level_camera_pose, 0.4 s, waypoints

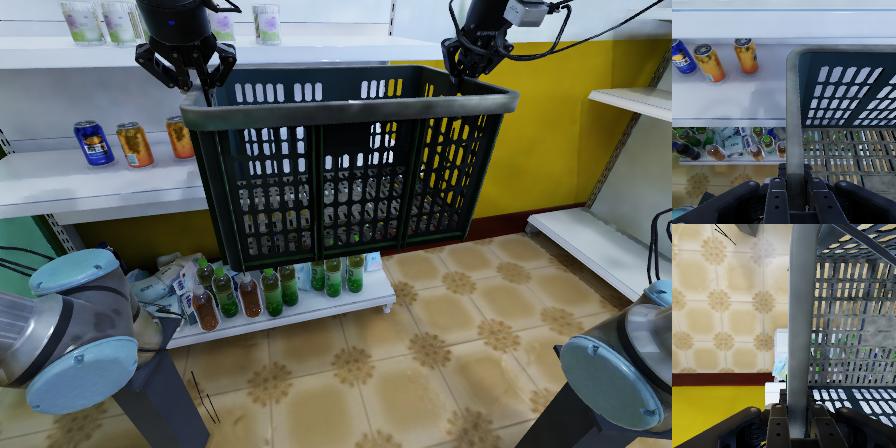R 239 122 645, -9 94 32, -97 -1 -24, 17. L -219 116 531, -14 86 49, 97 2 24, 17. Camera 1086, 0 57 82, 100 0 0
R560531411491594532403499476017 L445529383486586549597502524017

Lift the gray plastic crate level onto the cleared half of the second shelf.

R559529416491594533403499476000 L444528387486586550597502525000
